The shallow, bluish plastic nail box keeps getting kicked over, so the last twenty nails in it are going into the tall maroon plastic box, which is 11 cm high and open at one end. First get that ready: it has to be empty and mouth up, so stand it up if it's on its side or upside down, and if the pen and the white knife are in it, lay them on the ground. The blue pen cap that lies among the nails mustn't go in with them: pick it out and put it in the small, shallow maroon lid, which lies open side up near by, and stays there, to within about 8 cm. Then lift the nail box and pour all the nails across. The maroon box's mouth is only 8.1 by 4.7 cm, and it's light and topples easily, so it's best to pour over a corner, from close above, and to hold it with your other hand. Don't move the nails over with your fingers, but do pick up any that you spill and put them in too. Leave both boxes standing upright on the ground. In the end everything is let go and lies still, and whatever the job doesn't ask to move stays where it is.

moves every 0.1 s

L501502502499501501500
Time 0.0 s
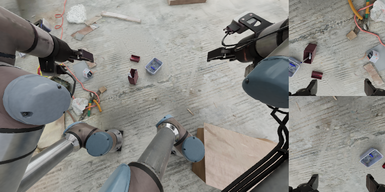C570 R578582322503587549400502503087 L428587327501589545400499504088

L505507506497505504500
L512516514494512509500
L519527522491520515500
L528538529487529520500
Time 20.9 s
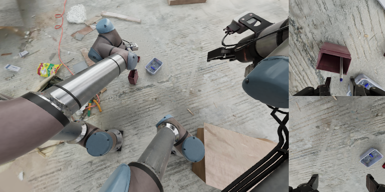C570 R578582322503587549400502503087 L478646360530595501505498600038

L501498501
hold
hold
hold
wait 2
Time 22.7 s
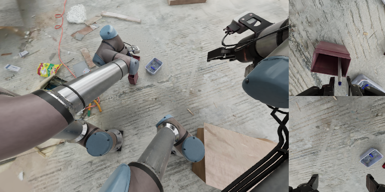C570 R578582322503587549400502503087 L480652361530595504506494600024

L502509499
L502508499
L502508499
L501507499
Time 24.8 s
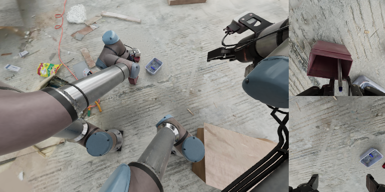C570 R578582322503587549400502503087 L481657361531595506507491599024

hold
hold
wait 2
L500499501500501500476
L500499501500501500476
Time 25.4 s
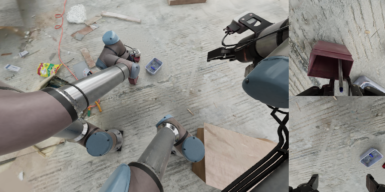C570 R578582322503587549400502503087 L481657361531595506507492599024

L500499501500501500476
hold
L502489499500500500490
L504480498500500500493
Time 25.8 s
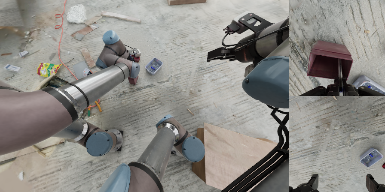C570 R578582322503587549400502503087 L481656361531595505508492599007

L507462496500500500493
L511446494500500500493
L515431491
L517419490
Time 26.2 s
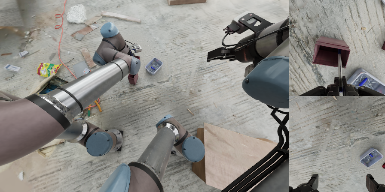C570 R578582322503587549400502503087 L484645360531595505508492599007

L514417488502501502493
L509418487503502504493
L499440489504504506493
L490462490505506509493
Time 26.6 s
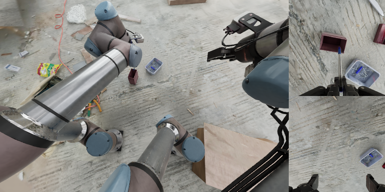C570 R578582322503587549400502503087 L486627357528596506510491599007

L484482492506507510493
L480494494506508511493
L482499496506507509493
L480504496505507510493
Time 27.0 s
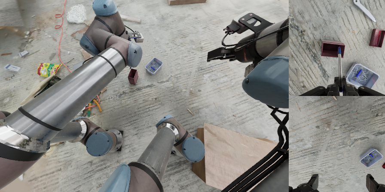C570 R578582322503587549400502503087 L482624356521597510517487598007

L479505496505507510493
L478507495506507511493
L477507495506508511493
L480506496505507509493
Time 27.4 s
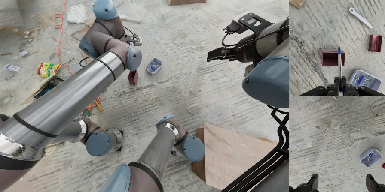C570 R578582322503587549400502503087 L477625355513598513524484596007

L480506496505507509493
L480506496506507510493
L479507496506508511493
L477507496507508511493
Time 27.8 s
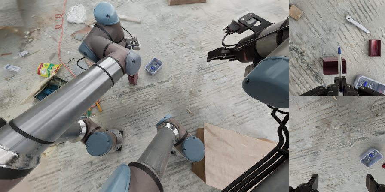C570 R578582322503587549400502503087 L472627354506598517531482593007

L481506496506507509493
L480506496506507509493
L480506496506507510493
L478506496506507511493
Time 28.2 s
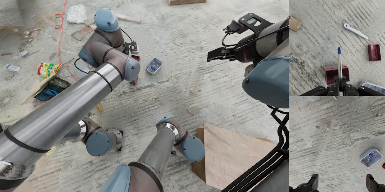C570 R578582322503587549400502503087 L467628354499598522538480590007

L477507496506508511493
L481506497505507510493
L480506497505507510493
L480506497505507510493
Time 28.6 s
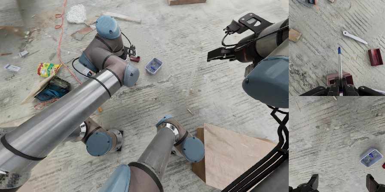C570 R578582322503587549400502503087 L462630353492596526546480587007

L478506496506507510493
L477506496506508511493
L481505496506507509493
L480506497506507509493
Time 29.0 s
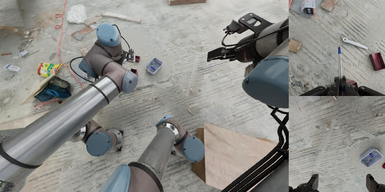C570 R578582322503587549400502503087 L456631352485594531553481583007

L480506497506507510493
L479506496506508510493
L477507496506508511493
L481506496505507509493
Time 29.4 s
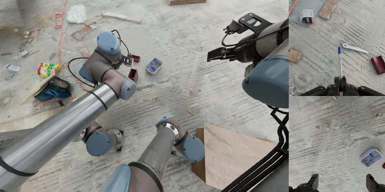C570 R578582322503587549400502503087 L451632351480591537559481578007

L481507497506507510493
L481509497506507510493
L480510497506507511493
L479511497506508511493
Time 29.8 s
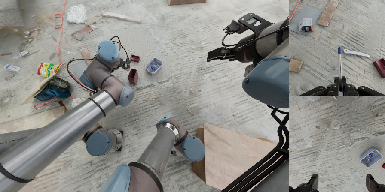C570 R578582322503587549400502503087 L447634351475587542565483574007

L482510497505507509493
L484512497505507509493
L487515498505506508493
L488518498505506508493
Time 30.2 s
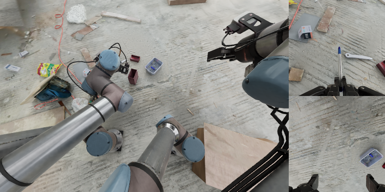C570 R578582322503587549400502503087 L443637350471583547571486569007

L488520498505506509493
L488521498505506509493
L489520498505506508493
L491521498505505507493
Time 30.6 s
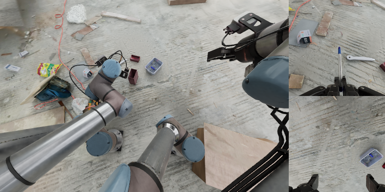C570 R578582322503587549400502503087 L440642350468579552575488565007

L493521499504505507493
L494523499504505506493
L495523499504505506493
L495524499503504506493
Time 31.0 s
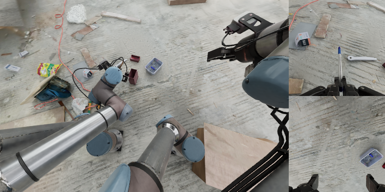C570 R578582322503587549400502503087 L439647350466575556578490561007

L495524499503504506493
L495525499503504506493
L496523500503504506493
L496523500503504506493
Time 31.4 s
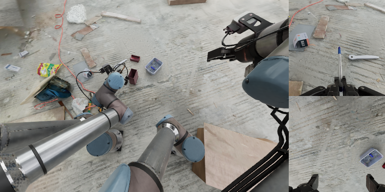C570 R578582322503587549400502503087 L437653350464572559581493558007

L497523500503504506493
L497524499503504505493
L497524499503504505493
L497525499503504505493
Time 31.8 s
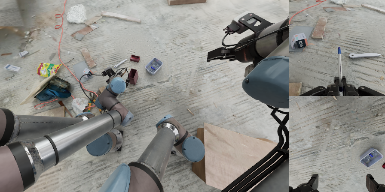C570 R578582322503587549400502503087 L437659350463569562583495555007

L497525499503504505493
L497524499503504505493
L497524500503504505493
L497524500503503504493
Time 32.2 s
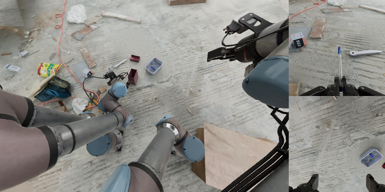C570 R578582322503587549400502503087 L436665350462566565585497552007

L498524499503502504493
L498524499502502503493
L498523499502502503493
L498521499501502502493
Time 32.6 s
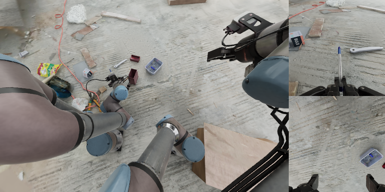C570 R578582322503587549400502503087 L436670350461563567586499551007

L499519499
L499518499501501502493
L499516499
L499514499
